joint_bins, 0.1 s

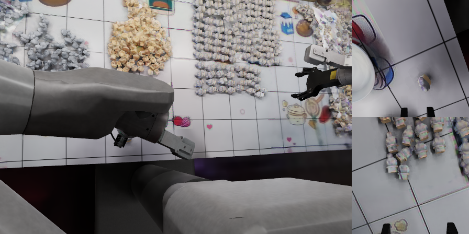R joints 106 82 -133 -101 27 27 52, 331 -402 103, 6 16 -99, 94 -34 0, 68. L joints -89 47 126 -134 -23 60 -35, 200 154 61, 0 0 -100, -92 40 0, 23. Camera 146 212 699, 13 -30 -94, -5 -95 30

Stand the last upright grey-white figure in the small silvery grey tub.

128 128 128 128 128 128 128 254 129 126 128 127 128 130 129 89
